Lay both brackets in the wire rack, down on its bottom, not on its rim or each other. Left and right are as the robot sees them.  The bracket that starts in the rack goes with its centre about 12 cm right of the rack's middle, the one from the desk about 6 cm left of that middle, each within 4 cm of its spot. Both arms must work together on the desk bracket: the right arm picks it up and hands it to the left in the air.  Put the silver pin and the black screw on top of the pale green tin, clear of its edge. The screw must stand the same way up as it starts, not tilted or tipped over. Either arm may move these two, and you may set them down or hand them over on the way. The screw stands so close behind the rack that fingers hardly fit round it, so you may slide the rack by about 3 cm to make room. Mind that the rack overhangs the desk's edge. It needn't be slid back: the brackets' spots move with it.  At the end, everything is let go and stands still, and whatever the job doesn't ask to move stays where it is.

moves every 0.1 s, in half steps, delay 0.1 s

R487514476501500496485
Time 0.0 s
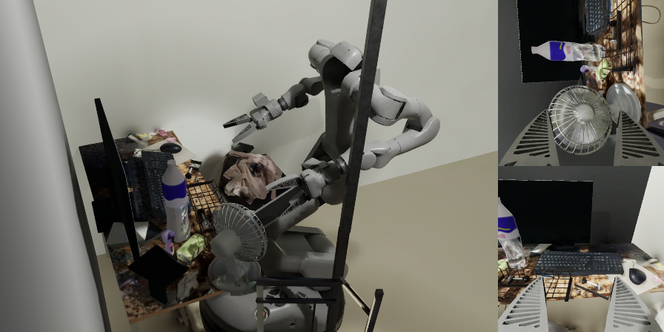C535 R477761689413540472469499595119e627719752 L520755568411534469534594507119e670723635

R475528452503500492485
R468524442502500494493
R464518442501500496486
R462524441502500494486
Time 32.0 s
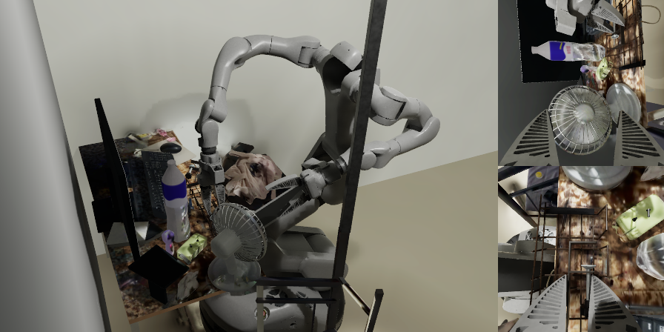C535 R466804612502597475409492460039e486682704 L520755568411534469534594507119e670723635

R474490571
R473488567498504499490
R475490569e505500568
R475492569e508504567
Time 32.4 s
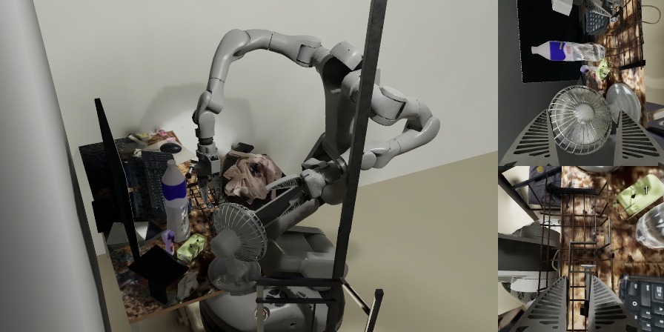C535 R462803627502597476408492461039e486679715 L520755568411534469534594507119e670723635

R478496571
R480496565
R479490552
R483492541
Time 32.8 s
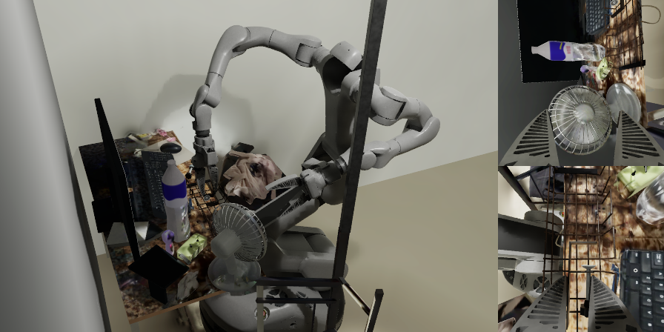C535 R458803640503597476408493461039e488679726 L520755568411534469534594507119e670723635

R490492522
R494502511
R494512511
R493518512
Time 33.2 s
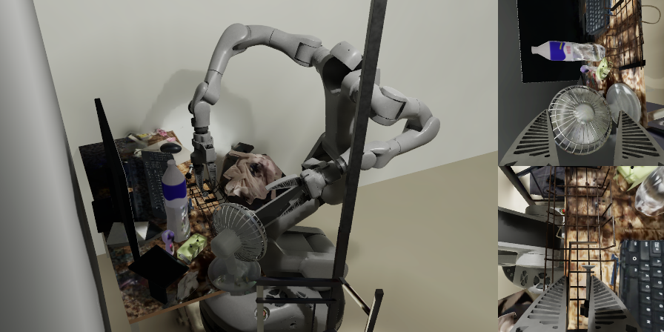C535 R456803644502597475408492461039e489679730 L520755568411534469534594507119e670723635

R494518511
R497514508
R497512508
R495510507e503514510
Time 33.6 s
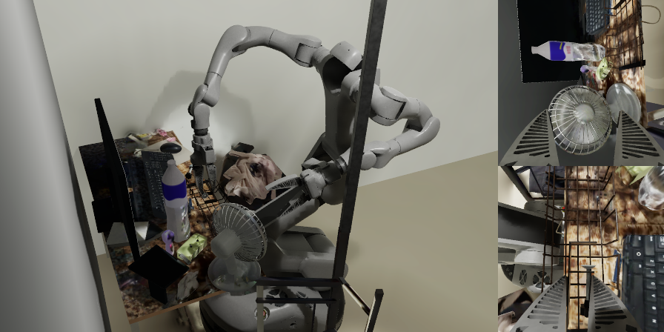C535 R456806646502597475408492461039e489680731 L520755568411534469534594507119e670723635

R496510505e502516507
R501512504
R499510504
R495504502
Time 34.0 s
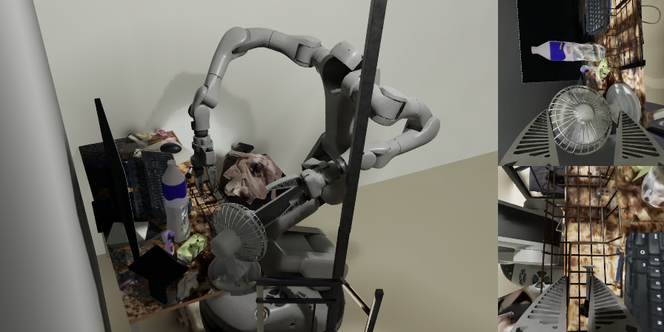C535 R456808647503597475408492461039e489683731 L520755568411534469534594507119e670723635

R497504503500502500514
R497504503502502501513
R499504504502502501511
hold
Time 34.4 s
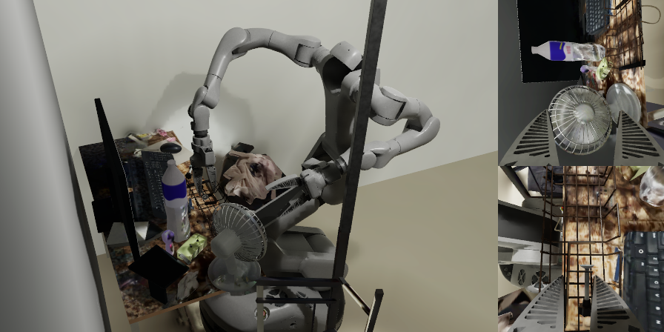C535 R455809647502597475408492462050e489683731 L520755568411534469534594507119e670723635

hold
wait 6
R501466503
R501430504
R492410523497506503500
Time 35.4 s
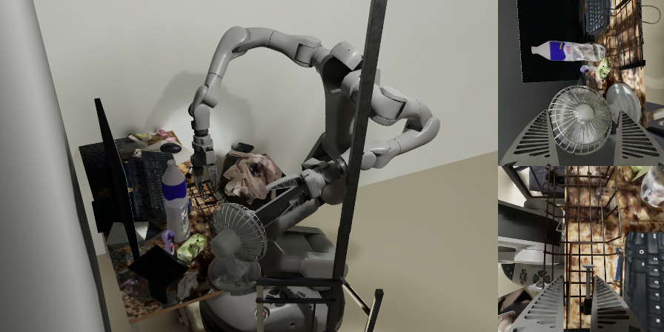C535 R456805647502597476408493462050e490681733 L520755568411534469534594507119e670723635

R486412539493512506500
R481442557491518507500
R478466566490520509500e550508591
R480482567493520508500e553522583
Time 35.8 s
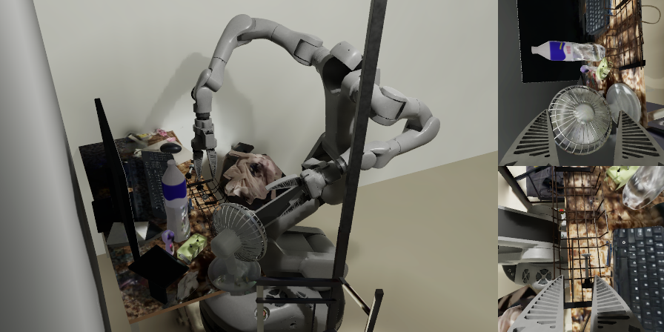C535 R454793656497596472406488469050e496675744 L520755568411534469534594507119e670723635

R484490567492520505500
R482494572492520505500
R482494568493520506500
R479492565494520504493
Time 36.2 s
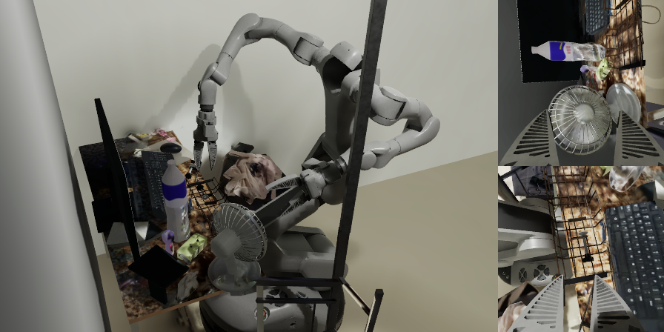C535 R452792670490595469403484481050e506679759 L520755568411534469534594507119e670723635

R481496570496520501493
R483498568496520499495
R483500568499520497490
R483500570499520496490
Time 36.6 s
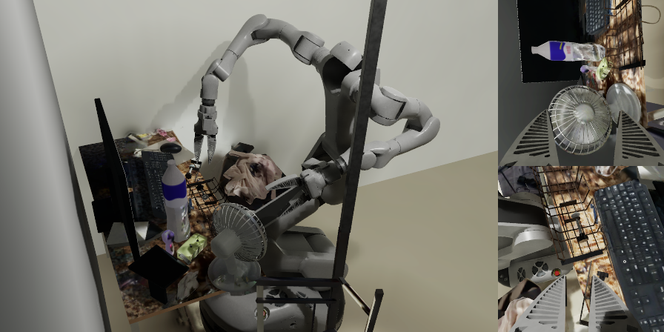C535 R450793683486594469402484494040e516683766 L520755568411534469534594507119e670723635

R482502566500518494495
R487500542501512496500e511494506
R490500534501510496491e505488504
R484490526498510499491
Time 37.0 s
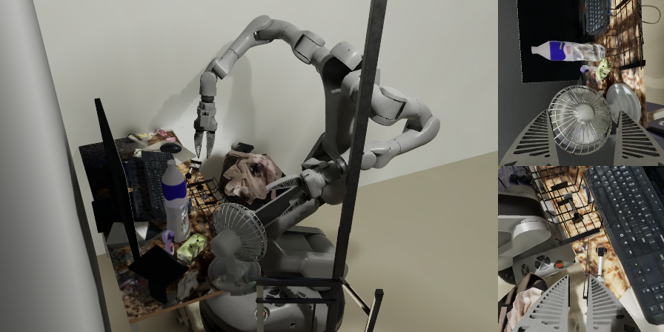C535 R448795695488595471401488504030e520685769 L520755568411534469534594507119e670723635

R487492525498508499495
R492498523499506497500e502492501
R492500521501506498500e498486499
R486490510
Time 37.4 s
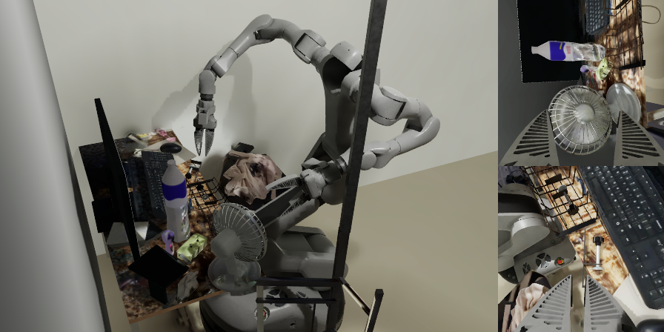C535 R447796701488595472401490509022e521684770 L520755568411534469534594507119e670723635

R489490507500504500500
R493496508
R497498509499504497500
R497498508
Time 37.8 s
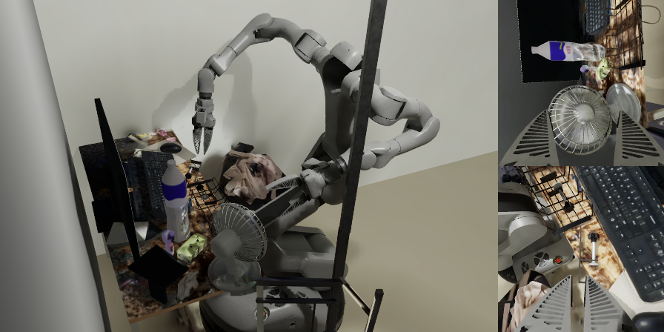C535 R446795703488596473401490511022e521683770 L520755568411534469534594507119e670723635

R498498506498504499500
hold
hold
Re498490499
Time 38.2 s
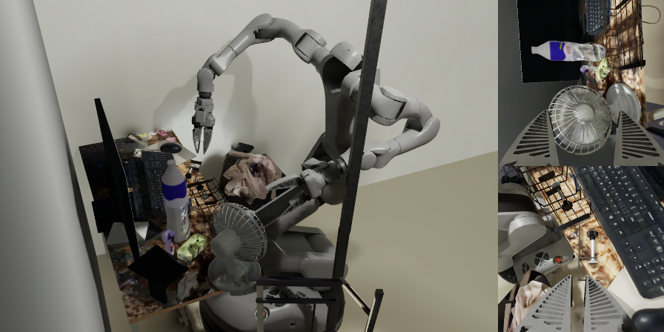C535 R445795704488595473401491512022e521684770 L520755568411534469534594507119e670723635

Re498490499
R491492497
R497496497
hold
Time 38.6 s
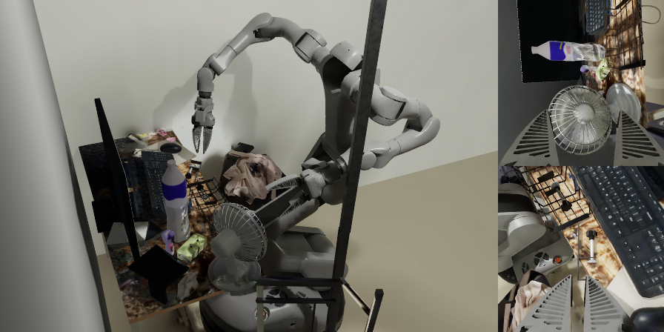C535 R445795704488595473401491513022e521683770 L520755568411534469534594507119e670723635

hold
R503520492
R502538484
R505536491
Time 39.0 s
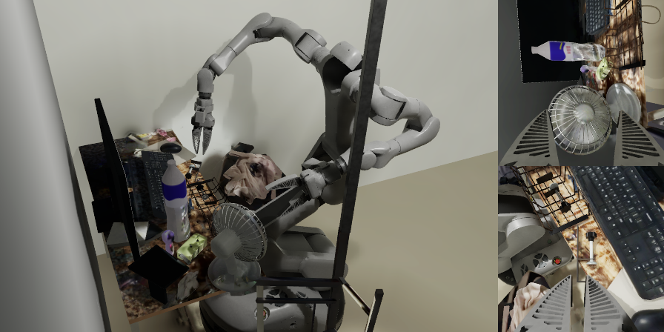C535 R444796703487595472401490513022e520682769 L520755568411534469534594507119e670723635

R508536495
R503534492
R505534493
R506530496
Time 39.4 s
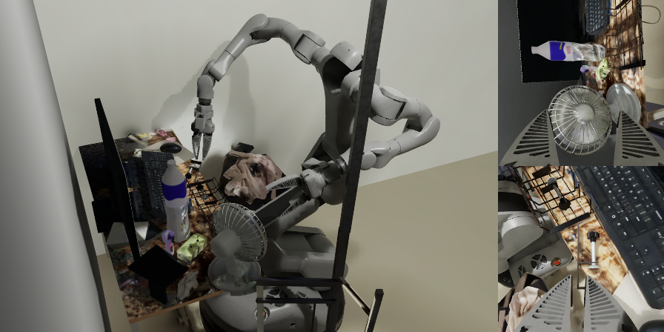C535 R444802701487595472401490513022e517682767 L520755568411534469534594507119e670723635

R503526497
R503522499
R503518499
R503516497
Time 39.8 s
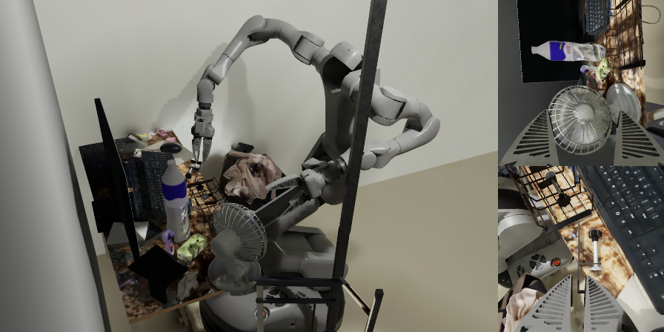C535 R444806700487595472401491513022e515683766 L520755568411534469534594507119e670723635

R503514497
R503510499
R502510501
R501512498e490494492
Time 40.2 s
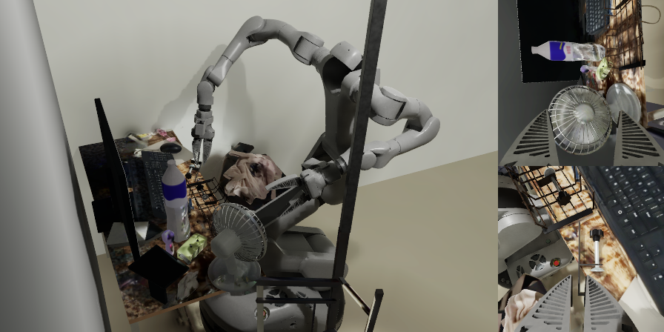C535 R444808699488595472401491513022e514683765 L520755568411534469534594507119e670723635

R503510499e490492492
R502506501501500498477
R498500499500500500477
R499500502500500500494
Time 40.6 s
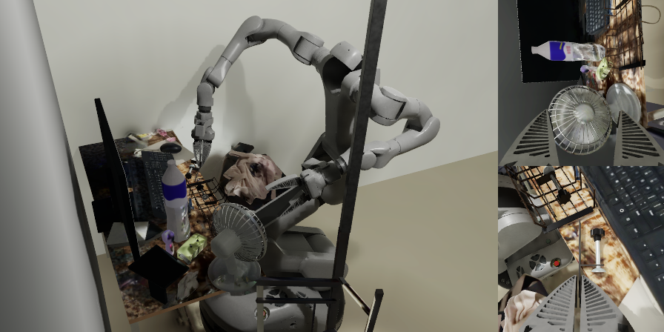C535 R444809699488595472401491513004e513682764 L520755568411534469534594507119e670723635

hold
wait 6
R502492501 L476500519498506499500
R502484501 L451502535496512499500
R498476499 L437502545494516500500e489554426
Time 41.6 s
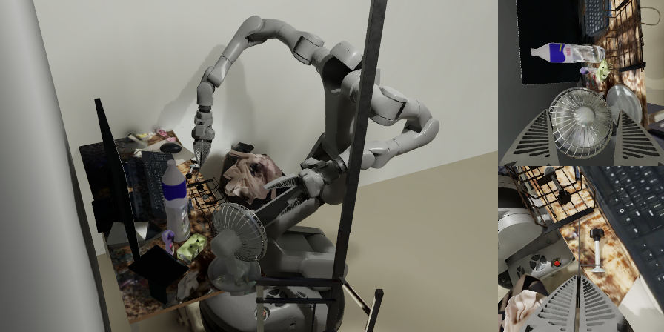C535 R445809699488595472401492513002e513682765 L518755570411535471534594506119e669725633

R496482501 L457498529496512501500e504532425
R496474501 L460500528496512501500
R497462501 L450502537496514501500
R494452498 L439500544494516500500
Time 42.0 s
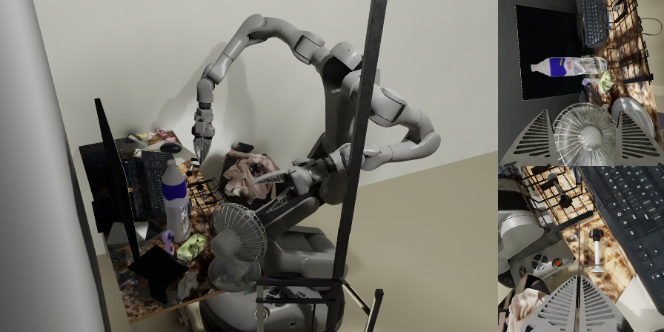C535 R445804699489595472401492513002e514681766 L508755577408534478535594500119e666734622

R492466497 L458498527496510501500e472538460
R491464497 L457498529496510501493e469536461
R491458495501500504498 L449502535496514499493
R488448493 L438500541494516500500
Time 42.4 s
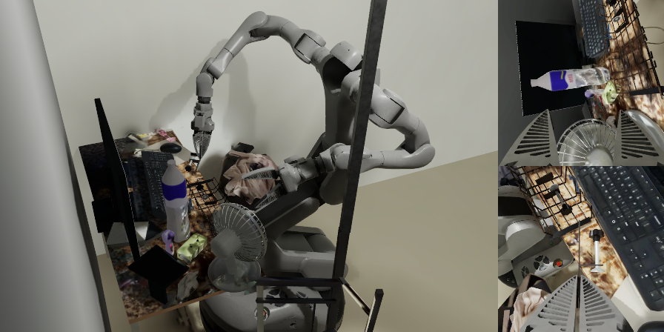C535 R445797699488595472401492513002e516679767 L499756584407534485535594495114e660742615

R491462495 L457496529496512501500
R477472487499498508498 L457498529496512501500
R470478478497496514498 L448500538496514501500
R461474473496496518498e505508504 L438498548494516500500
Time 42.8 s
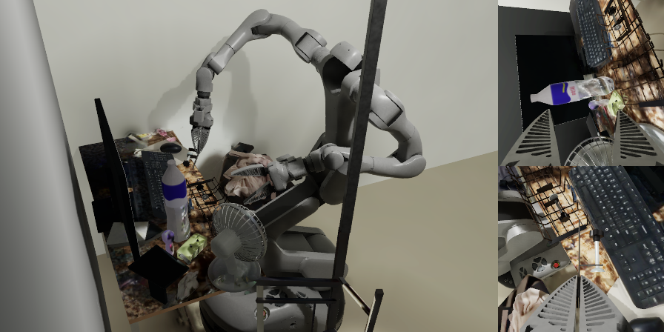C535 R442791697485595472401488512002e517678768 L490756591406534493534593489112e651749609

R472480477496498511498 L459498525496510501500
R474488478498498512498 L459498525496510501495
R468494476497498514498 L448502538496514501495
R464494470496496518498 L436498547494516500500
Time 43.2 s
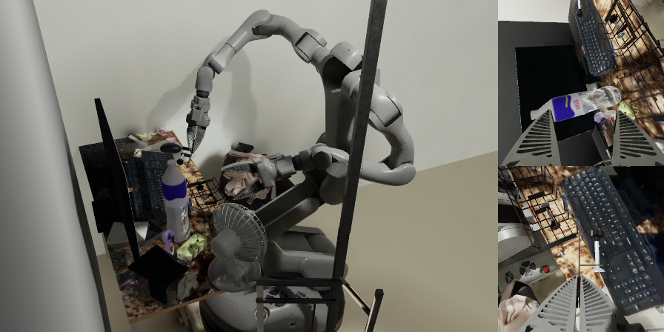C535 R436788693476592470403479511002e518679768 L481757598406534499534593484108e641755604

R478498479498496512498 L458496527496510501500
R482498479498496510498 L458496527496512501500
R473494475499496515498 L450502537496514499500
R472494473500496517498 L439498546494516500500
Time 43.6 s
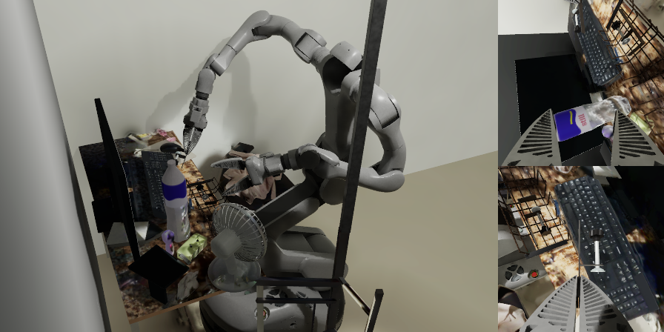C535 R431787689469589468405470509002e517679768 L472757604406535507532592479107e630759600

R483496481500498511498 L457494529496510501500
R487498483502496511498 L458496527496512501495
R483496481503496516498 L448500538496514501495
R482496479503496516498 L439500546494516500500
